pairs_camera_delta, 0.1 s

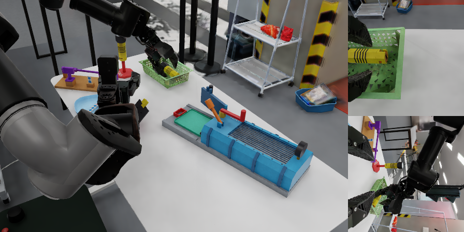R -167 -136 1023, 0 -51 86, 100 0 0, 61. L -16 -197 1415, 40 53 75, -71 70 -11, 50. Camera 722, 0 -81 -59

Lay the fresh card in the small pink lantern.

R: position x=+0 y=+0 z=+0 rotation rx=-0.1 ry=+0.0 rz=+0.1 grip=+2 | L: position x=-8 y=-27 z=-33 rotation rx=+0.1 ry=+0.7 rz=+0.1 grip=+1
